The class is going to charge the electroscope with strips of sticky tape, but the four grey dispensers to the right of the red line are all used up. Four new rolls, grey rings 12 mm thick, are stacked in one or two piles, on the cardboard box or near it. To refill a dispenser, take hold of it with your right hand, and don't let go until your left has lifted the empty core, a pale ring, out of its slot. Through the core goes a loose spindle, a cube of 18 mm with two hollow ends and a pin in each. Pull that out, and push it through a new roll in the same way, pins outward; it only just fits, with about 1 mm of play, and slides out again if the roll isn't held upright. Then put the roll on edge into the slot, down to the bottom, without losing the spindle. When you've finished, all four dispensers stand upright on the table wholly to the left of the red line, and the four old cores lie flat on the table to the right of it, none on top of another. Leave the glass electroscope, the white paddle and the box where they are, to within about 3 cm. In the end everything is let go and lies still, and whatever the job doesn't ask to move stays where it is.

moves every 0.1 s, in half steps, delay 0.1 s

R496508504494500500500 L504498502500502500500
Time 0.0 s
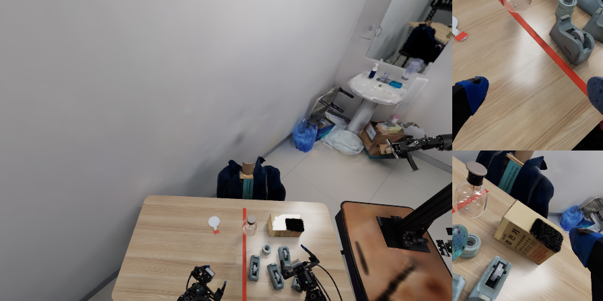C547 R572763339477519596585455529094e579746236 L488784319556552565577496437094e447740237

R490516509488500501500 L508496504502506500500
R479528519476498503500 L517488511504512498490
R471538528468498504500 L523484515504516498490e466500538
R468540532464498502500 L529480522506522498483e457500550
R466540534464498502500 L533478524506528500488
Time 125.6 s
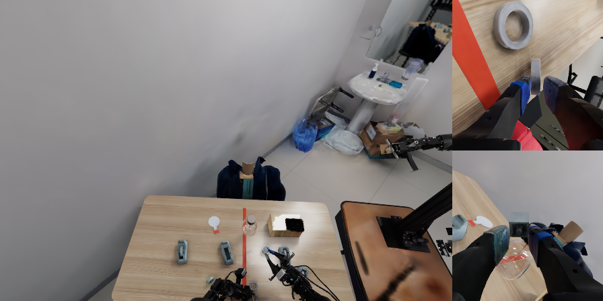C547 R545774341429482568563441550017e594744270 L530816303570571495568431477019e462761266

hold
hold
hold
hold
hold
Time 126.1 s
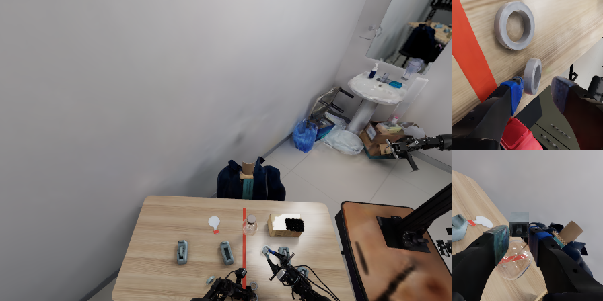C547 R545774341429482568563441550017e594744270 L530817303570571495569431477027e462761266

hold
L492496500
L486494501
L472484502502500500500
L456480502504500502500
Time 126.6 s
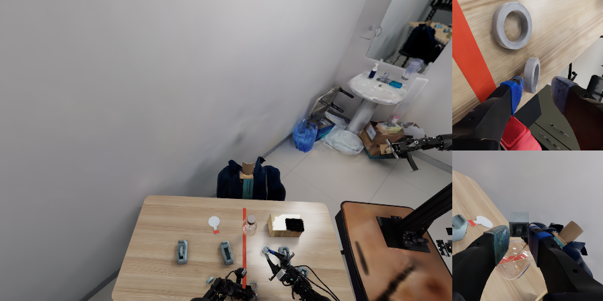C547 R545774341429482568563441550017e594744270 L529815303570571494568431477027e461760266

L446474503514504505500
L444470501523508509500
L444464501531512510500
L444460501535514510500
L438466503535514512500
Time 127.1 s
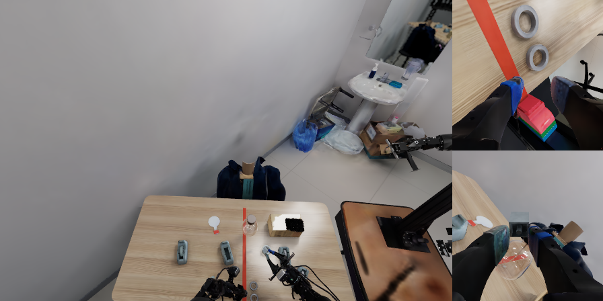C547 R545774341429482568563441550017e594744270 L518808305567574503570439462027e451755263

L430472508535514512500
L425484516533514512500
L421492520531512512500
L435498516523508509500e471468488
L435500516521510509500e473468489
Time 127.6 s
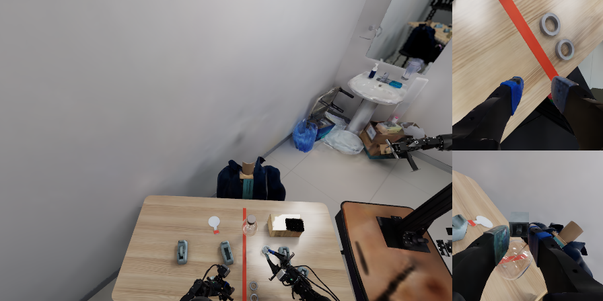C547 R545774341429482568563441550017e594744270 L502802309562576519569460439027e439745260

L431500520525510509500
L433502520523508511500
L433506514521510511500
L429506516525512511500
L435508514521508511500
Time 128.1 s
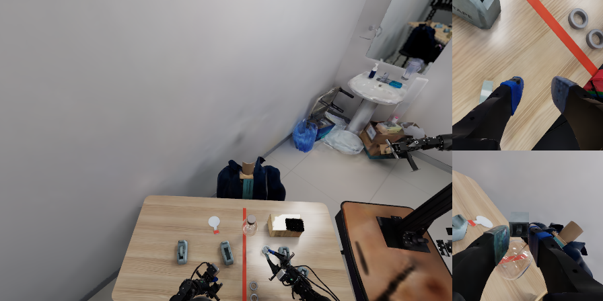C547 R545774341429482568563441550017e594744270 L488802315560574531565478427027e433738259

L446518503517506509500
L458524494514506507500
L460526492510506505500
L468520494508504504500
L472518496508504506500
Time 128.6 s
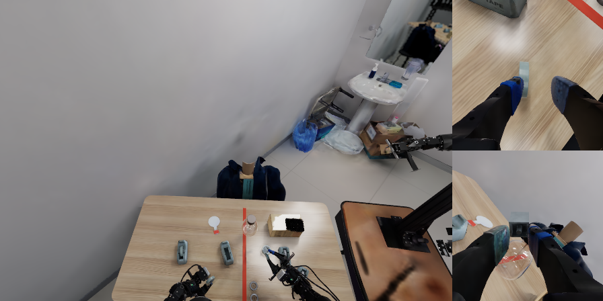C547 R545774341429482568563441550017e594744270 L477806317558572539562493422027e431735258

L484512493504502504500e492490508
L488510493502502502500e493490510
L490512493502504502500
L486510499504502504500
L488510499504502502500
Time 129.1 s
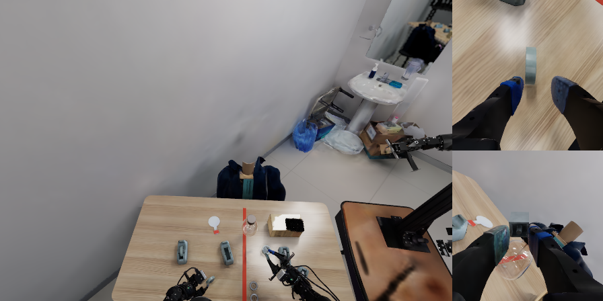C547 R545774341429482568563441550017e594744270 L473809316557572541560498420027e431734259

L490512497506502502500
L492510496
L498504498
hold
hold
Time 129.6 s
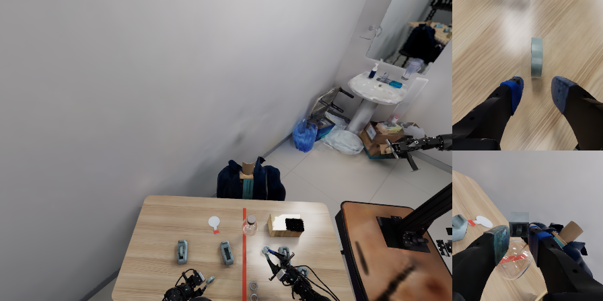C547 R545774341429482568563441550017e594744270 L471810315556571542560501420027e431735259

hold
L508508504
L512514505
L512510505
L510510507
L510510507
L510512505
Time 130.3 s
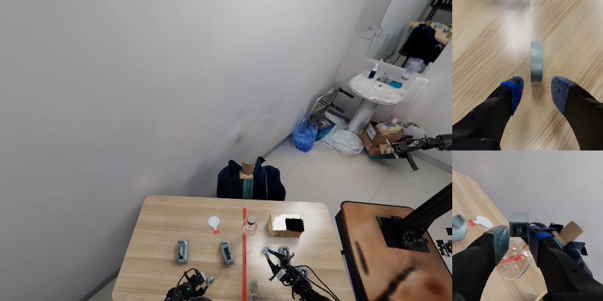C547 R545774341429482568563441550017e594744270 L473813317556571543560502420027e433737259

L510510505
L510510505
L510510507e503506514
L506506504e499502512
L502502504500502500473
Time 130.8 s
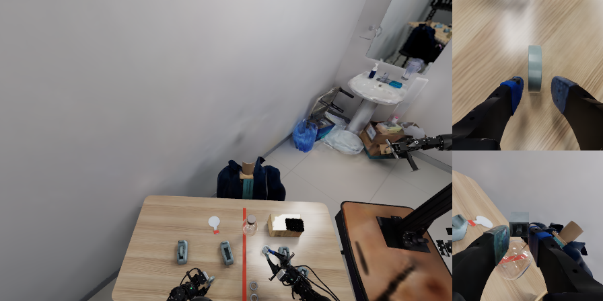C547 R545774341429482568563441550017e594744270 L475816317556571542559501420027e434740260

L498498504500500500473
L498500502500500500486
L500500500500500500489
L498500500500500500489
L500498500500500500489
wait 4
R492502498502496500490 L500486500
R484504495502492500490 L500474500
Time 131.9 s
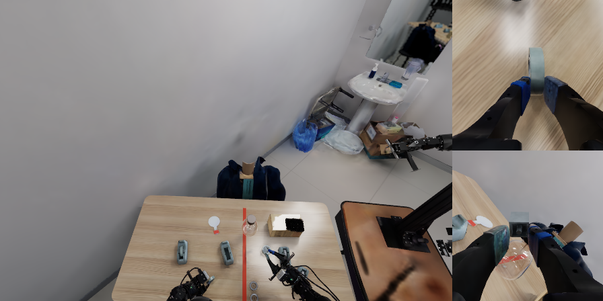C547 R545774341429482568563441550017e594744270 L476815318557571542559501420012e434740261

R468510492502486502490 L508454508500498502490
R449514487502480504490 L517440513498494504490
R462512492502484502490 L519452511
R462510492502484502490 L527462515498494502490
R453512489502480502490 L535464522494488504490
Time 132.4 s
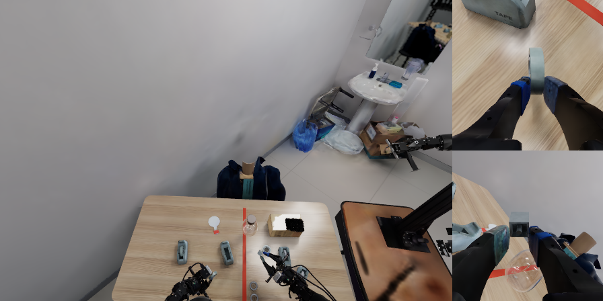C547 R538776339422480560558440555017e591747273 L479805320554572543562501422012e431735261

R449514489502478504490 L548452531500488500490
R449512491502480504490 L552448539502488500490
R452514493502482502490 L554450541500486502490
R451512491502482502490 L558448543500486500490
R456510496502484502490 L560448541500486498490
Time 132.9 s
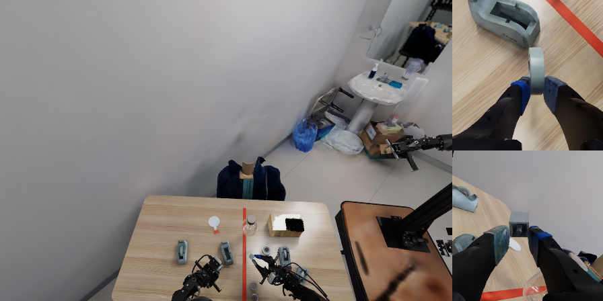C547 R528780336414478546549439562017e585751278 L488796327544577545571501429012e434740263

R460506502500488502490 L560446543500486498490
R464504504500490502490 L560446543502486498490
R472502504500492502490 L556450541504488500490
R480500505 L548458533502492498490
R486500507 L540464528502494498490
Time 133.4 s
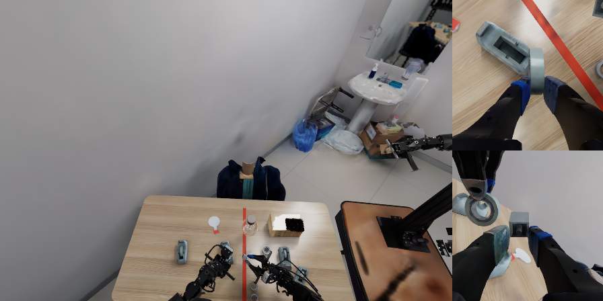C547 R520781337411476540545440566017e579753282 L499786334537580548579501438012e443750271

R486500505 L529472522502494498490
R488500503 L527476517502494498490
R490500503 L521482513
R492500500 L521484511
R492500502 L517486511500498500490
